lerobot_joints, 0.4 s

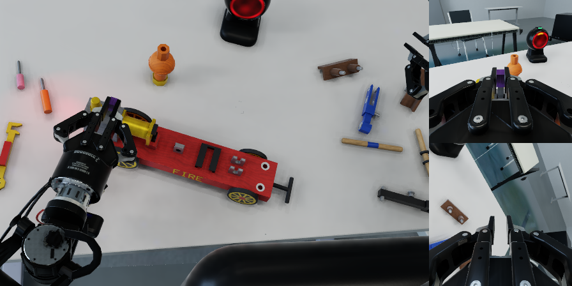R joints 90 -59 -36 109 59 -13 35, 479 -305 241, 88 6 -47, 44 -46 77, 19. L joints 4 36 -46 -102 -37 -16 -20, 397 212 160, 93 -32 -16, -33 -94 -4, 14. Camera 3 197 883, 41 -18 -89, -9 -98 16
{"right_j1.pos": 90.0, "right_j2.pos": -58.8, "right_j3.pos": -36.1, "right_j4.pos": 109.1, "right_j5.pos": 59.2, "right_j6.pos": -13.1, "right_j7.pos": 34.5, "right_grip.pos": 22, "left_j1.pos": 4.2, "left_j2.pos": 35.8, "left_j3.pos": -45.8, "left_j4.pos": -101.8, "left_j5.pos": -37.5, "left_j6.pos": -16.4, "left_j7.pos": -20.4, "left_grip.pos": 16}

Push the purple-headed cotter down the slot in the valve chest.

{"right_j1.pos": 90.0, "right_j2.pos": -58.8, "right_j3.pos": -36.1, "right_j4.pos": 109.1, "right_j5.pos": 59.2, "right_j6.pos": -13.1, "right_j7.pos": 34.5, "right_grip.pos": 24, "left_j1.pos": 3.7, "left_j2.pos": 34.1, "left_j3.pos": -45.1, "left_j4.pos": -98.4, "left_j5.pos": -36.7, "left_j6.pos": -18.2, "left_j7.pos": -19.2, "left_grip.pos": 0}
